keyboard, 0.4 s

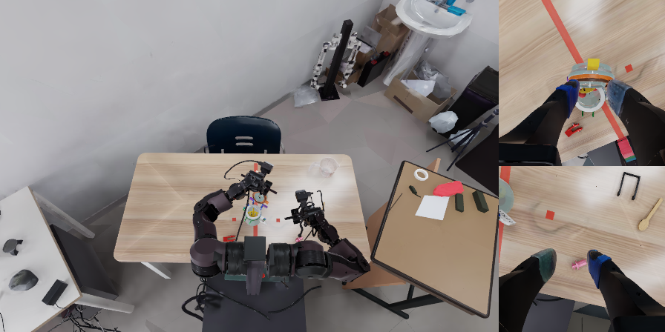R 220 1154 449, -9 91 41, 97 0 23, 30. L 55 1105 557, 18 93 33, 86 1 -51, 28. Camera 1337, 0 86 51, 100 0 0

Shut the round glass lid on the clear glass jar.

R> x1 L> d3 s1
